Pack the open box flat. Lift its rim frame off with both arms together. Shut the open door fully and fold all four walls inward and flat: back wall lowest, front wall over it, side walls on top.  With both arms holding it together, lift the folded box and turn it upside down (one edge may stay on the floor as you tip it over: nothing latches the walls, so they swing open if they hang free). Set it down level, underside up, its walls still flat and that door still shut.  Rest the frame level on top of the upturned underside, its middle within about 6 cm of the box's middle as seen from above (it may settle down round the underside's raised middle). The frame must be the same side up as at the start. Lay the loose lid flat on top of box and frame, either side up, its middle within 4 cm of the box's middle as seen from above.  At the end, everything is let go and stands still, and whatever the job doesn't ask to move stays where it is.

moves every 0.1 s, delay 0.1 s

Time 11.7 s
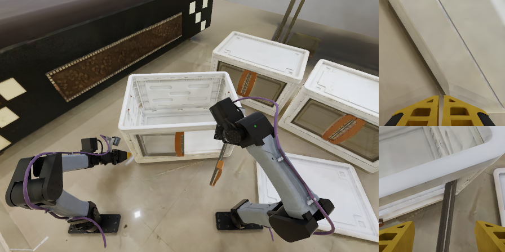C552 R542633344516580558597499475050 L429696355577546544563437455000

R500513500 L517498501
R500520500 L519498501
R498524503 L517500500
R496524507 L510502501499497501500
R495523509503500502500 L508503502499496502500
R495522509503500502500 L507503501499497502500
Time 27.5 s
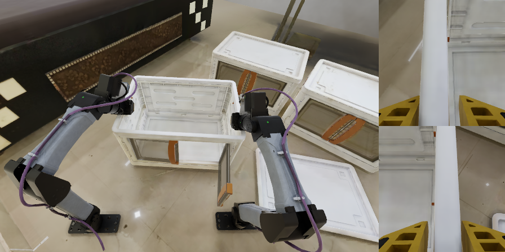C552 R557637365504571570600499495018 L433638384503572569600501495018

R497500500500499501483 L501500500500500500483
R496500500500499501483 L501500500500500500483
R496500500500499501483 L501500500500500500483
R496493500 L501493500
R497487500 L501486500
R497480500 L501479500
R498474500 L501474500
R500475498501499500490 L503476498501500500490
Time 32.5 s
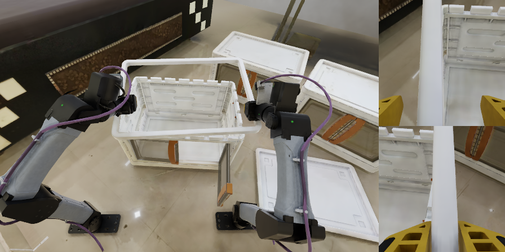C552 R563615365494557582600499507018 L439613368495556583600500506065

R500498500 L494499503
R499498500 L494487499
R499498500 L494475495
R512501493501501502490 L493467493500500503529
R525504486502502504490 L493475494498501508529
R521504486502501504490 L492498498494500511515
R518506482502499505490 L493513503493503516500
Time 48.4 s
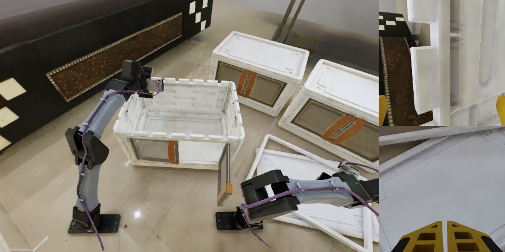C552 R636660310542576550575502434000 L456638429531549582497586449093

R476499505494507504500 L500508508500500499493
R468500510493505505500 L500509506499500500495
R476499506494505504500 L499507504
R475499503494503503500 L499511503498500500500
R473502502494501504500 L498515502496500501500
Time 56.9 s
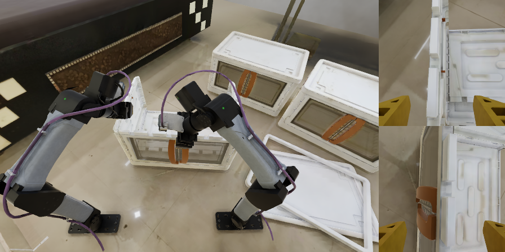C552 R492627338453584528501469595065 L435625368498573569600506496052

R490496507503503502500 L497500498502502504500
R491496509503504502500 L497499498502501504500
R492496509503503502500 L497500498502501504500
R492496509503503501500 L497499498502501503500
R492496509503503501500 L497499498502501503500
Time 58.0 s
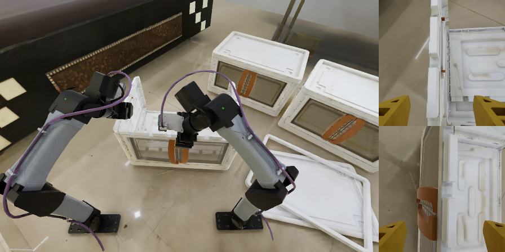C552 R492626338453584528502469595065 L435626368498573568600507495052

R493496510504503501500 L497498498502500503500
R493499510503503501500 L497498498502500503500
R494500510503503500500 L497498498502500502500
R494500510503503500500 L497498498
R494500510503503500500 L497496499
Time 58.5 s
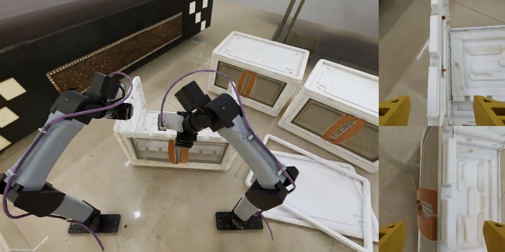C552 R492626338452583528502469595065 L435626368497573568599509495052

R494500510503502500500 L498496499
R494500510503502500500 L499496500
R494500510503502500500 L499497500
R494509515503502500500 L499497499
R495519520503502500500 L499496499
R495528524503502500500 L499497499
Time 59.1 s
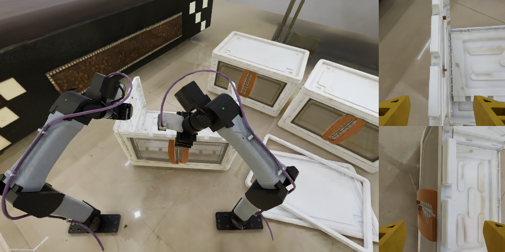C552 R491629339453584527502470595065 L435626368497573569599509495051

R497526525504502502500 L498497499
R498517526507501504500 L499497499
R497512526509500506500 L499497499
R495504525508499506500 L499496499
R495499525507499505500 L499497499
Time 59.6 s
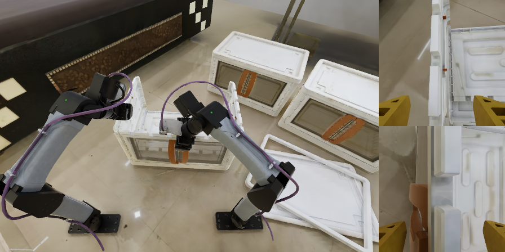C552 R492642345457586527504472596065 L435626368497573569599509495051

R494494532505498506500 L499496499
R495497538502498505500 L499496499
R495501548500498504494 L499496499
R496504551499498503494 L499497499
R496510548497497503500 L499496499
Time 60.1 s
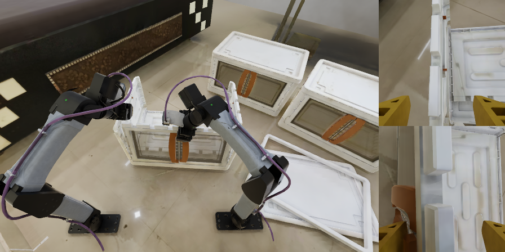C552 R492642359454584529507471595060 L435626368497573569599509495051

R498515543495496502500 L499497500
R498514528495495502500 L499497500
R498520524493495502505 L499498500
R499525523492495503505 L499498500
R498522520494496503500 L499498500
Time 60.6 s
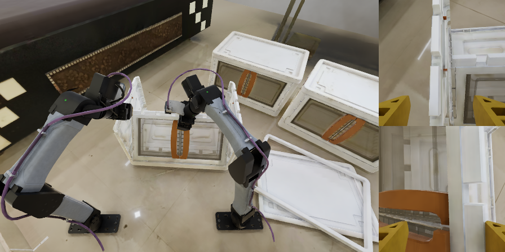C552 R492647373452584525507475597064 L435626368497572569599509495051

R499531518493497503511 L499498500
R497536516492497503511 L499498500
R495532513494497504506 L499498499
R496542515493497504511
R496547514493497504511
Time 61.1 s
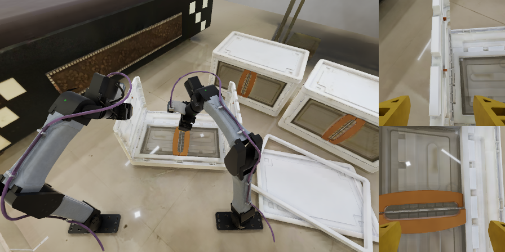C552 R493657378452586517507484598080 L435625368497572569599509495051

R495538513495497504506
R495540518495498505507
R495541522495498506507
R496535520495498505500
R497540520494498505500
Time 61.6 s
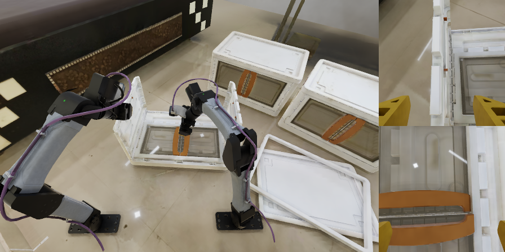C552 R493669383449586511507491599092 L434625367497572570599509495051

R496540520493497506500
R497525519495497506500
R500509518498498505500
R504489512500498504500 L500510500
R507477504500497504500 L500520500
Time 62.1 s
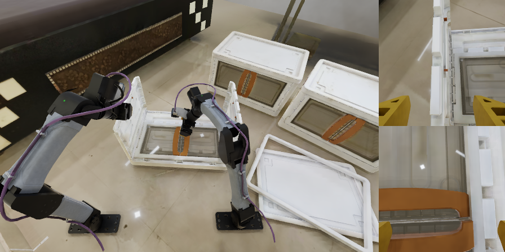C552 R494675390447584509507494600092 L434627367497572569599509495051

R511476499497497503500 L501528501
R514481494495498501500 L502527503
R515483487494505501460 L504525505
R515485481494512501460 L504523505503500498500
R516480477496519502477 L507517505504500498500
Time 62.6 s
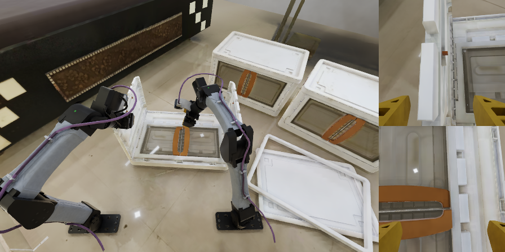C552 R498668389446584509510495599053 L434640366496574567599511495051

R517463480501523503500 L510512505504500498500
R517453490507526503500 L521505504504500500500
R517455495508528503500 L530501502503500502500
R517464496506528502500 L539503501502499504495
R518470496505529502500 L544508503501497505495
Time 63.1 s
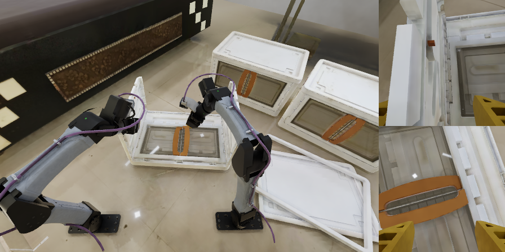C552 R505653379449582525537495593051 L442643365496571570599514491050

R513479501504522501500 L530507505500495504500
R514478499505521501500 L526511503500494505500
R515475498505521501500 L525513501500494506500
R513479498505518501500 L521512501500494506500
R516474496506520501500 L526519499499495508500
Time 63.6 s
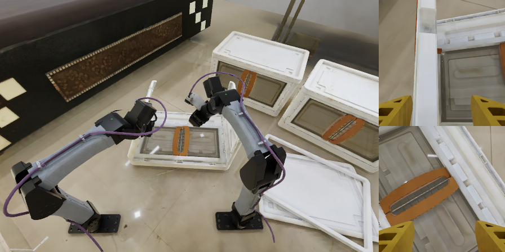C552 R511645376456581539559493580051 L457647366493569572597520490047

R520474494505521501500 L524524500499495509500
R518479496505518501500 L519520501499495508500
R522478494504520501500 L517528500498495508508
R527478492504522500500 L515531501498494508508
R524483494503519500500 L511526501498494507505
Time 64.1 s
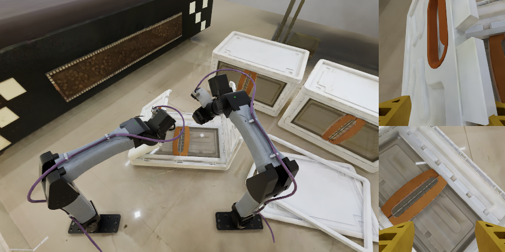C552 R518635373464577552576491565051 L467657365486569571595529491054

R529481491502520499500 L514531501497495508510
R534480489502522500500 L515533501497494509510
R530484491501520499500 L512527502498495508505
R535477489503522500500 L510533500497495509509
R540473488505524500500 L507535500497494509509
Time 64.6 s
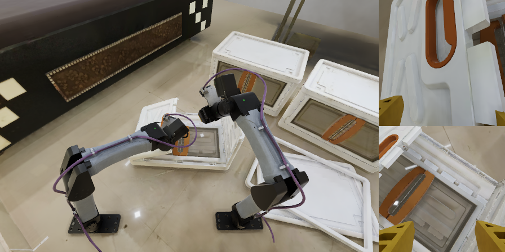C552 R524631370474578558586492550051 L474667365481570569594534491067

R533476492505520500500 L503527501498494507505
R537477490505522500500 L502530500497495507509
R540479489505524500500 L500531500498495507509
R549486486505527500500 L503526500498496507505
R553489484506528500500 L507522500498496506500
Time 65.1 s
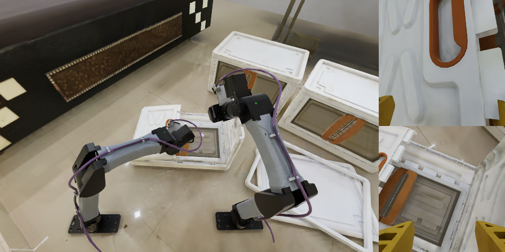C552 R537625366488575565596492528051 L477677365476571566592538492080

R541494488505522499500 L505513500499496505500
R540501490504521499500 L506504501500497504500
R542506491503522499500 L505501500499497504500
R537507494502520499500 L502504499498497506500
R530495498506518500500 L499498498498497507500
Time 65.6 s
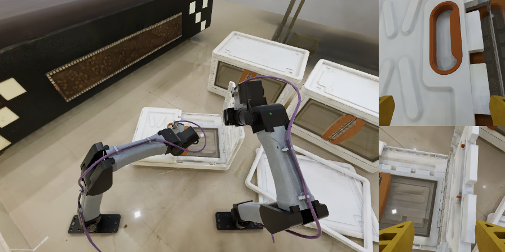C552 R552627360504575566600492503051 L482676366478570567593536493080

R523488502509516501500 L494491497497497507500
R513493504506509500500 L493482497497497507500
R504496506503502498500 L492479497497497507500
R501497508503500497500 L480487506497497508500
R502497508503500497500 L469498513496497509500
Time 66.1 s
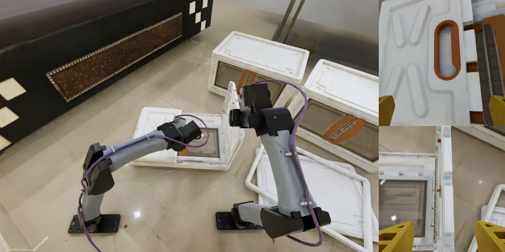C552 R555626359508573567600493496051 L483666366479570568594535494080

R503497508503501497500 L468506513496498509500
R503497508503501497500 L465504516496498508500
R503497508503501497500 L470498514497499505500
R503497508503501497500 L476492513
R503497508503501497500 L480493511
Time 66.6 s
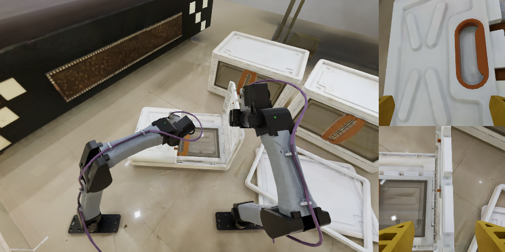C552 R555626359508573567600493496051 L473667371472570566591541495080

R503497507503501498500 L483496509
R502498507502500498500 L488500505497500502500
R501500505 L489500504497501501500
R501501504 L489499503496502501500
R501501503 L489498503496501501500
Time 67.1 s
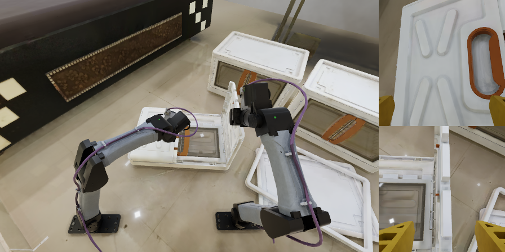C552 R555625360509572569600492496051 L470666374473570567591542494080

R501501503 L492499501
R501501503 L497502498498498500500
R501501503 L499503496
R501501503 L498502496
R501501503 L497502498498498500500
R501501503 L496502498498497500500
R500501503 L496502498498497500500
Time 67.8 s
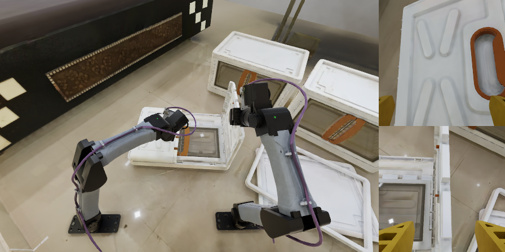C552 R555625360509572569600491496051 L469666375473570566591542493080

L496502498498497500500
L496502498498498500500
L496503498
L496502498
L497502498
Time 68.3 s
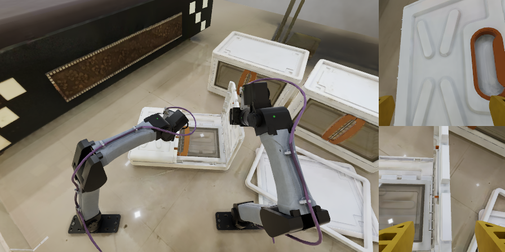C552 R555625361510572569599491495051 L469666375473570566591541494080

L497502498
L497502498
L497502498
L496502498
R499510500 L490503503495499494513
R499520500 L485503508492500487513
R498528499 L478503512490501481508
R499524497503501501500 L476500516490502477500
R498517497506501501500 L483499516491504475500
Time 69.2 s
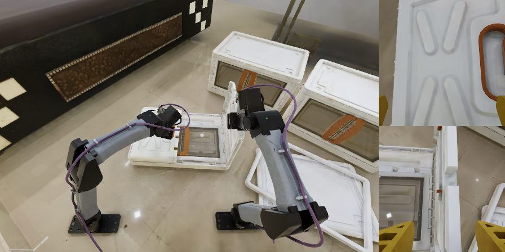C552 R555638361510575565599489497051 L460667378483579558597524495092

R498515499507501501500 L490501516491507474500
R496511501507501502500 L493503515491508474500
R494508502506502502500 L493503514491509473500
R483501502505502499500 L493501514491509473500
R473496502504502495500 L493499514492509472500
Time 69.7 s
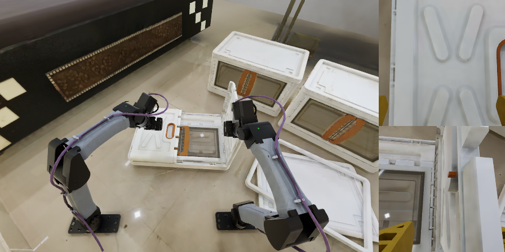C552 R552644361511573567599488497051 L452669383505587549600497495092

R465501502501502491494 L495497514493509472500
R465506504499505489494 L495497513493509472500
R480504503499507492500 L502497509495509478500
R484507500498508490500 L502498510496509479500
R484508497497508488500 L502499512495509478500
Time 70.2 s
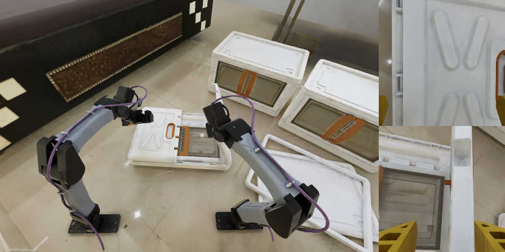C552 R534647363517571569597476501045 L444668387532585541594467495092

R488507496497507488500 L502500513496508481500
R484513495496507488500 L497501517495507480500
R487515495496508488500 L497502515494508478500
R490510495497507490500 L499501512495508481500
R491517496496507490505 L495503511494508480500
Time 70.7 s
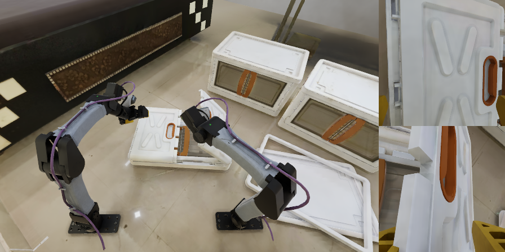C552 R522655364527571565593464501046 L439667393550579537585448497092

R493520495496507490505 L495503510493508478500
R496515496497507491500 L498502508494508481500
R494520496496506491508 L495503508493507479500
R494522496497506492508 L495502508492508477500
R497516496498506493500 L497501507493507480500
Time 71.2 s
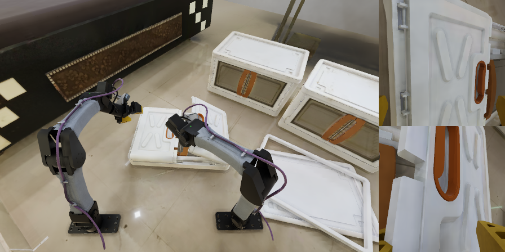C552 R515665364534571562591458499057 L435667397564570531574433498092

R497521496497505494511 L493507509492507478500
R497524497497506495510 L494511508491507475500
R499528497497506496512 L494521513491507472500
R499532497497505496507 L494532515489507471500
R503522497498504497500 L498526509492506476500
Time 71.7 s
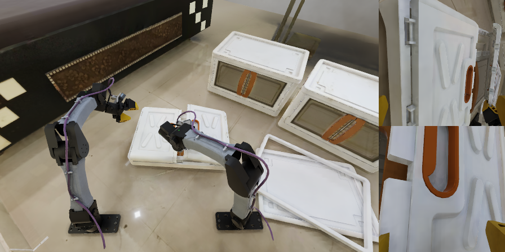C552 R511677364538572558589454498074 L428675405581554523555416505092

R501513497498504498500 L502526508494506478500
R498505497499503498500 L504524508495505478500
R499502497499503498500 L503518509497504481500
R495497498499502498500 L503522507496503484500
R493493499500503498500 L504521505497502487500
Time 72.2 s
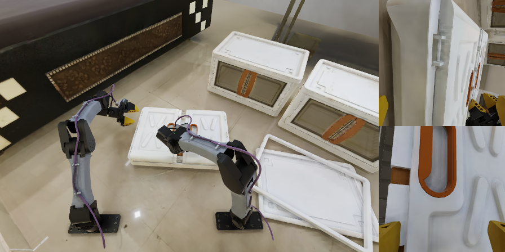C552 R509681364538572557589455498074 L429685409588543518543410508092

R496483498499503497500 L506519507499502489500
R502476495497502496500 L508523509500501491500
R510468493496502494500 L507518508500501492500
R513466492496503493500 L506512505500501492500
R525476495494502501519 L504508502500501492500
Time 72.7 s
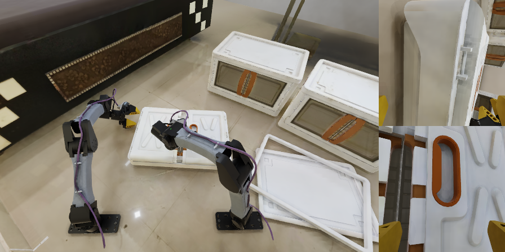C552 R503672366535572560591459496074 L429690411589541519540409508092

R536487500492501508519 L504508501499502492500
R544494502490500515510 L504508499499502493500
R543492508491499522500 L504508499498502493500
R532491510493496526500 L504507499498502493500
R524495510493494527500 L504507498498502493500
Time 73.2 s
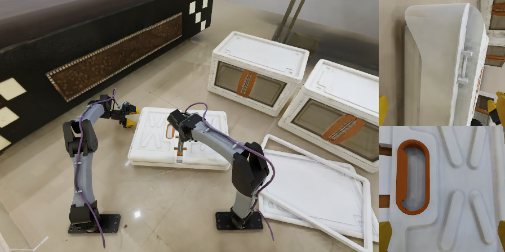C552 R519669370525581553596474494092 L429690412589541519540409508092

R521499509493492528500 L504507499498502493500
R520499509493492529500 L504507498498502493500
R519497509494492530500 L504507498498502493500
R517494509495491530500 L504507498498502493500
R515493508495491531500 L504507498498502493500
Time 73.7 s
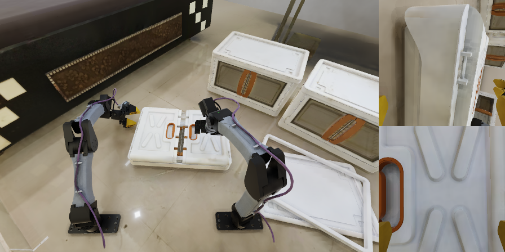C552 R532670378499589546600504495092 L429690412589541519540409507092

R514492507495491531500 L504507498498502493500
R513491507496491532500 L504507498498502493500
R512491510496490532500 L504507498498502493500
R512491512496490533500 L504506498498501493500
R512492512496490533500 L503502498500501495500
